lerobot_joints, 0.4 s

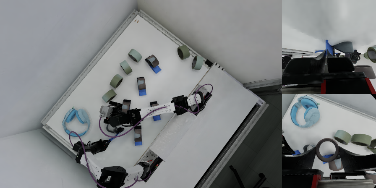R joints 51 132 120 -26 25 19, 418 144 159, 76 31 -58, 38 -93 0, 82. L joints 17 122 85 -69 13 -39, 305 335 42, -19 -31 -93, 85 -53 0, 4. Camera 292 -6 1184, 4 -6 -100, -78 -62 1
{"right_j1.pos": 51.3, "right_j2.pos": 132.2, "right_j3.pos": 119.5, "right_j4.pos": -26.3, "right_j5.pos": 24.7, "right_j6.pos": 18.6, "right_grip.pos": 89, "left_j1.pos": 16.6, "left_j2.pos": 121.9, "left_j3.pos": 85.4, "left_j4.pos": -69.4, "left_j5.pos": 13.3, "left_j6.pos": -38.9, "left_grip.pos": 4}

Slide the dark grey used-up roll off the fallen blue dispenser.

{"right_j1.pos": 45.6, "right_j2.pos": 123.8, "right_j3.pos": 114.6, "right_j4.pos": -25.9, "right_j5.pos": 20.3, "right_j6.pos": 16.7, "right_grip.pos": 85, "left_j1.pos": 16.5, "left_j2.pos": 121.2, "left_j3.pos": 85.0, "left_j4.pos": -68.7, "left_j5.pos": 13.0, "left_j6.pos": -39.4, "left_grip.pos": 0}
